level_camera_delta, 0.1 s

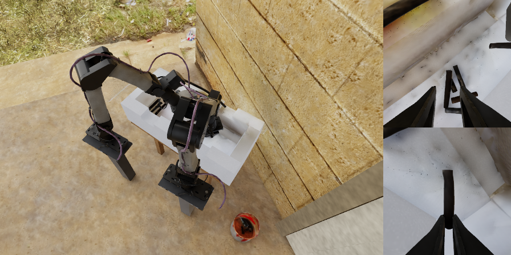R 91 922 520, 16 99 2, 96 -16 23, 9. L -23 900 648, 56 82 3, 24 -13 -96, 30. Camera 1401, 0 85 52, 100 0 0

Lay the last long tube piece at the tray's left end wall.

R520496487504532491497 L518512493501508494501
